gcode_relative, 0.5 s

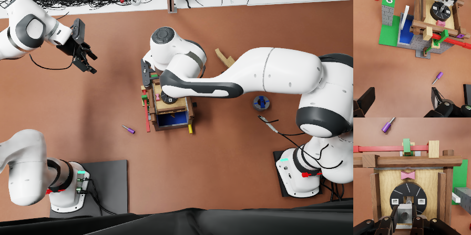R 312 42 245, -1 0 -100, 100 7 -1, 26. L 433 351 275, -20 -50 -84, -95 -10 28, 88. Camera -165 28 1171, 35 -1 -94, -6 -100 -1

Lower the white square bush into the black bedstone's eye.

T1 G91 G1 X0.1 Y-0.4 Z-9.3 A0.0 B0.0 C0.0 S0.0
